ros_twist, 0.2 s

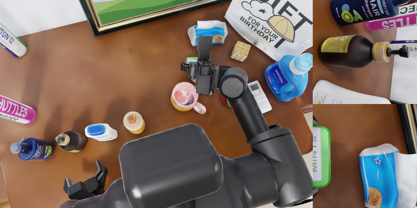R 396 -233 65, 51 -15 -85, -28 -96 0, 85. L 130 269 100, 84 22 -50, 25 -97 0, 107. Camera 85 14 1060, 20 -5 -98, -26 -97 0

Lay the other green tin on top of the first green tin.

right_twist: {linear: {x: -0.188, y: -0.170, z: -0.008}, angular: {x: 0.01, y: 0.01, z: -0.72}}
right_gripper: {position: 0.044}
left_twist: {linear: {x: 0.000, y: 0.000, z: 0.000}, angular: {x: 0.00, y: 0.00, z: 0.00}}
left_gripper: {position: 0.107}
